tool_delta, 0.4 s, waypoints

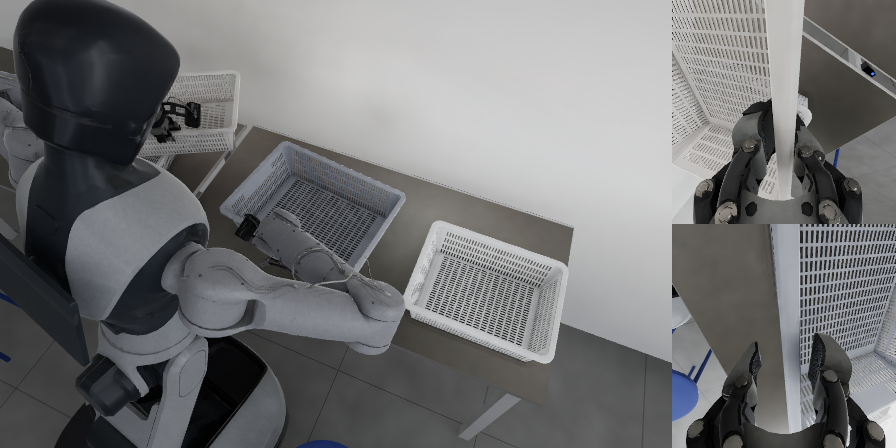R -140 1091 683, -3 91 42, 51 -35 79, 50. L -490 972 993, 5 94 35, 8 35 -94, 6. Camera 1215, 0 82 57, 100 0 0

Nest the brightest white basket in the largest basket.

R432519440497517488513 L500500500500500500494
